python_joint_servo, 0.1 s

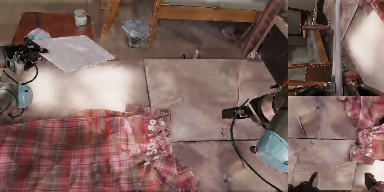R joints 46 -126 111 -95 -71 -42, 376 -422 417, 47 1 -88, -3 100 0, 87. L joints 82 -67 97 -181 -123 -73, 739 244 337, 64 -65 -41, -29 29 -91, 14. Camera -7 1 993, 62 -17 -77, -10 -99 13
right.servo_j([0.798, -2.206, 1.937, -1.665, -1.231, -0.735])
right.gripper.move(0.087)
left.servo_j([1.426, -1.168, 1.696, -3.160, -2.151, -1.274])
left.gripper.move(0.014)

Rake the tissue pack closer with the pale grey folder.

left.servo_j([1.430, -1.131, 1.673, -3.164, -2.171, -1.257])
left.gripper.move(0.000)
